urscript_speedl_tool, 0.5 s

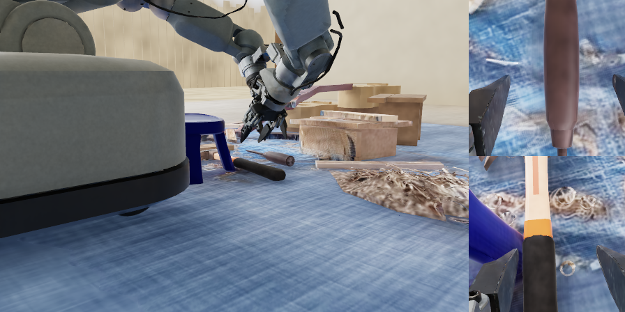R 43 167 1103, -38 76 53, 85 7 52, 53. L 111 173 1191, 24 84 -48, -90 0 -44, 65. Camera 245, 0 19 98, 100 0 0

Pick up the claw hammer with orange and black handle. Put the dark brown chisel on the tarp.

speedl(in_tool([-0.062, -0.021, 0.047, -0.07, 0.08, -0.06]), a=5) # right
rq_move(133) # right
speedl(in_tool([-0.032, 0.002, 0.061, 0.00, 0.00, 0.00]), a=5) # left
rq_move(92) # left
